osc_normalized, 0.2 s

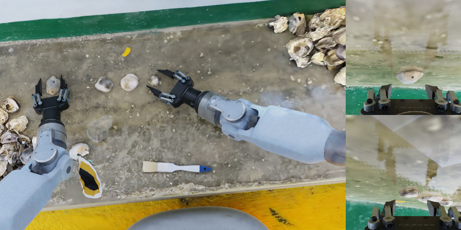R 546 69 19, 57 70 -43, -78 63 0, 55. L 575 366 19, 90 9 -43, -10 99 0, 59. Camera 167 53 1207, 22 -2 -98, -10 -100 0

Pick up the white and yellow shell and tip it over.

[-0.001, -0.003, 0.000, 0.000, 0.000, 0.000, -0.06, -0.005, -0.002, 0.004, 0.000, 0.000, 0.000, -0.16]
